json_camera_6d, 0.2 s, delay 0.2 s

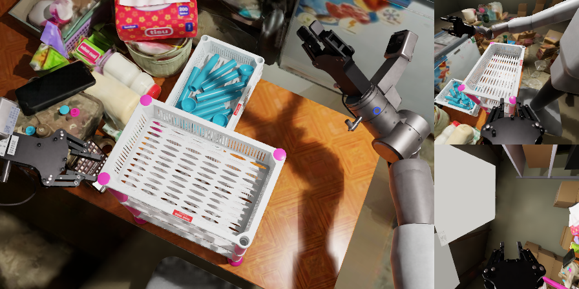R 154 -185 680, -69 -67 -28, -33 -5 94, 29. L -200 37 657, 86 27 44, -13 93 -34, 27. Camera 1018, 0 -34 -94
{"right": {"position": [0.154, -0.185, 0.680], "rotation": [0.647, -0.739, 0.187, -0.329, -0.050, 0.943], "gripper": 0.029}, "left": {"position": [-0.200, 0.037, 0.657], "rotation": [0.500, -0.236, -0.833, -0.126, 0.932, -0.340], "gripper": 0.027}}

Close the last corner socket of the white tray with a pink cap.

{"right": {"position": [0.153, -0.185, 0.680], "rotation": [0.647, -0.740, 0.185, -0.329, -0.052, 0.943], "gripper": 0.029}, "left": {"position": [-0.199, 0.035, 0.654], "rotation": [0.492, -0.233, -0.839, -0.130, 0.933, -0.335], "gripper": 0.027}}
